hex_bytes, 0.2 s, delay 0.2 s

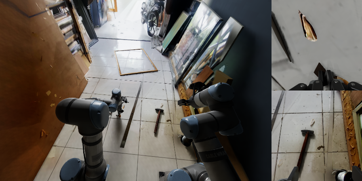R 353 562 429, 4 89 45, 100 1 -9, 88. L -140 971 630, 0 100 0, 72 0 -69, 11. Camera 986, 2 71 70, 100 -3 0

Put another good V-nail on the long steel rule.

80080080080080080000097D8BA7A1800800800FED
